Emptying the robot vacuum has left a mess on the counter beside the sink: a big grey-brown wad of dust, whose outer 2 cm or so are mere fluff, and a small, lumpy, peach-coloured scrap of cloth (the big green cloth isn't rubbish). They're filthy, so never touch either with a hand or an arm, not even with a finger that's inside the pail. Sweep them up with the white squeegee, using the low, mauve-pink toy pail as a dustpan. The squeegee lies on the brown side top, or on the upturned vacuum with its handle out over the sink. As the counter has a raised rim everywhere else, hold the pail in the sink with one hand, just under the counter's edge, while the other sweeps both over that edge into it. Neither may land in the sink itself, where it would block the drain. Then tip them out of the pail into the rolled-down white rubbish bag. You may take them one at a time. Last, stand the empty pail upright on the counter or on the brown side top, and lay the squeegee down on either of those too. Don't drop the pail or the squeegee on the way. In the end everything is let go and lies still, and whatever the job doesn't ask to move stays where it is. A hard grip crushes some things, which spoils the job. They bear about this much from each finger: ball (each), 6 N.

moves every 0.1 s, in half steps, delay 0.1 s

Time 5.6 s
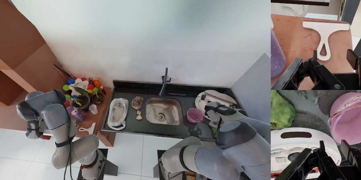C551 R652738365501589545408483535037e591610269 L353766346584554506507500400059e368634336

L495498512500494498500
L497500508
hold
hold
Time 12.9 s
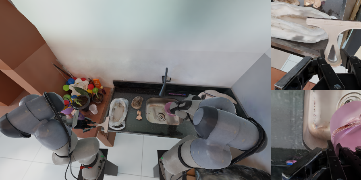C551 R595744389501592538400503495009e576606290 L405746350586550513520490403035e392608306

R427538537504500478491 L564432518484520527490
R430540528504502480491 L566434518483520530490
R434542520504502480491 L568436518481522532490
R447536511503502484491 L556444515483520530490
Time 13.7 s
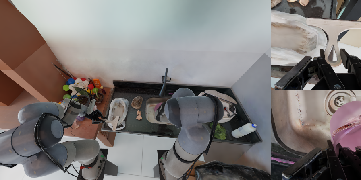C551 R573754393512590541401516494009e554609309 L427734355570570489506479402035e404604280

R456530478500506496491 L555440527481522534490
R460526479502506496491 L547444528483518532490
R456530476502506496491 L557444531485516533490
R451534472502506496491 L563446531487514537490
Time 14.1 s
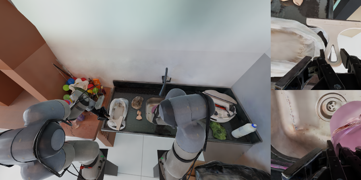C551 R565758390512591540401515495009e548610312 L437730358559578479501473404035e406604277

R464528477502506496491 L548454524489510531490
R466526479502506496491 L555464527499504534490
R468526481502506496491 L559476531507498537490
R473520484502506496491 L569488534516492545490
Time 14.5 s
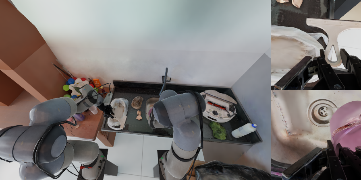C551 R558762386513591539401515497009e542612314 L447727361547585476502472404035e409604277

R479516486502504496491 L579490535522488546490
R491508493504504496491 L585492533526486548490
R502502498504504496491 L583494531528486546490
R508498501504504496491 L554490521519490534490
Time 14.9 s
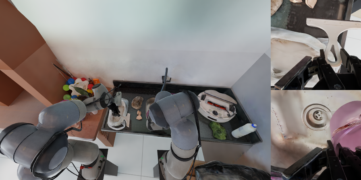C551 R553765384513591539401515498009e538614315 L459729366529595489512485402035e412604275

R508498501504504496491 L550492520517490531490
R508498501504502496491 L542492522515490529490
R506498501 L546494526517490529490
R506498501 L538494523510492523490
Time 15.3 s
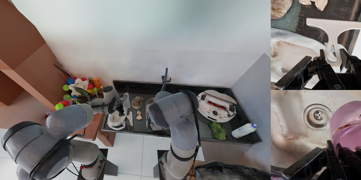C551 R553765384513591539401515499009e537614315 L467730367516599501519498402035e415605274

R506498501 L538494525508494519490
R508498501 L535494527506494518490
R508498501 L535494531503492516490
R506498501 L537496529503494514490
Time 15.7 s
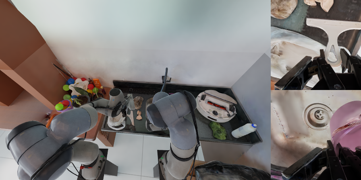C551 R554765384515590540401517500009e536615315 L471730368507599509521507403035e418605273

L537498527501494512490
L532498525499494512490
L532498525499494512490
L535496527501494512490
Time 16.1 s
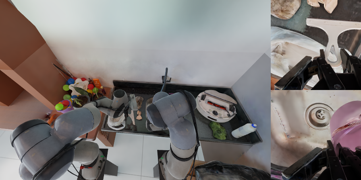C551 R554765384516590540401517500009e535615315 L473731369502599513523512403035e420605274

L535496527499496510490
L530494523499496506490
L524494522496496504490
L518492522496496504490
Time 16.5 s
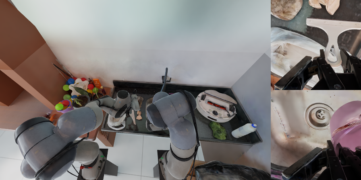C551 R554765384516590540401517499009e535615315 L475731370499599514523514404035e421605275

L518492520496498504490
L518492520496498504490
L520492518496498504490
L517490515
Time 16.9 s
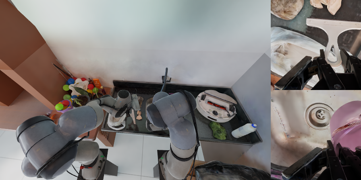C551 R554765384516590540402517499009e535615315 L476732371498599514524514404035e422605277

L515490511
L509492505
L502494502
L498496498
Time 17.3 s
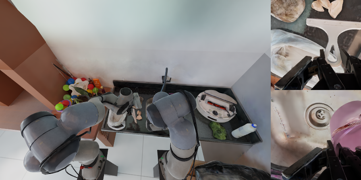C551 R554765384516590540402517499009e535615315 L478731373498599512525512404035e422605281

L496498496
L496498496
L494498497
L494498497
L494498499
L494498499
L494498499
L494498499
R494500499 L492510497
R488500497498498500491 L490520497
R484502495 L488536499
R477502494496496500491 L490546501
